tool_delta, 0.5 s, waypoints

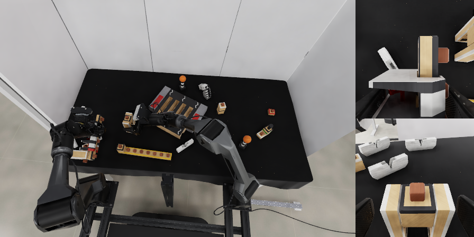R -222 845 471, -93 34 15, 16 1 99, 92. L -345 778 393, 5 87 48, 100 -1 -8, 61. Camera 922, 2 87 50, 100 -2 0

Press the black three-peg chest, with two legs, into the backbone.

R498502501499500499445 L500500500500500500459
